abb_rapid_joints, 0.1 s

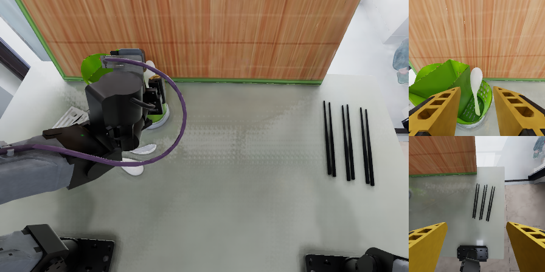R joints -13 78 97 -83 -7 -11, 277 -351 312, 45 2 -89, 0 -100 -3, 93. L joints -36 82 37 23 -39 -13, 372 164 182, 95 8 -30, 7 -100 -3, 49. Camera 61 -4 543, 43 5 -90, 6 -100 -3
T_ROB_R: MoveAbsJ [-12.8,77.6,96.8,-83.3,-6.9,-10.5], vmax, fine, tool0;
T_ROB_R: g_MoveTo 93.0;
T_ROB_L: MoveAbsJ [-36.4,82.1,36.5,23.3,-39.1,-12.7], vmax, fine, tool0;
T_ROB_L: g_MoveTo 49.1;

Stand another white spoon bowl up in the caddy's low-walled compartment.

T_ROB_L: MoveAbsJ [-35.9,75.2,40.7,5.5,-34.3,-8.1], vmax, fine, tool0;
T_ROB_L: g_MoveTo 48.1;
